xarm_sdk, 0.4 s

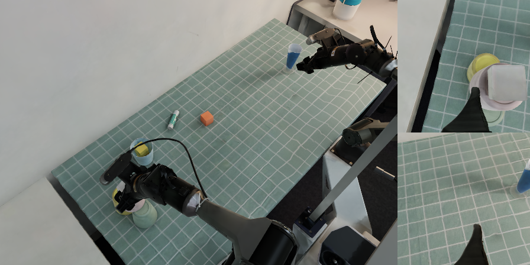R 270 -354 213, 64 -13 -76, -21 -98 0, 60. L 330 360 199, 54 12 -84, 21 -98 0, 60. Camera -30 456 985, 39 -38 -84, -69 -72 0
right.set_servo_cartesian([270.5, -353.7, 213.1, -179.7, -40.4, -12.2])
right.set_gripper_position(507)
left.set_servo_cartesian([329.7, 359.6, 199.2, -179.7, -33.4, 11.7])
left.set_gripper_position(504)

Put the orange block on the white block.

right.set_servo_cartesian([270.6, -353.7, 213.2, -179.8, -40.4, -12.1])
right.set_gripper_position(510)
left.set_servo_cartesian([315.5, 304.9, 232.0, -179.6, -33.6, 9.3])
left.set_gripper_position(507)
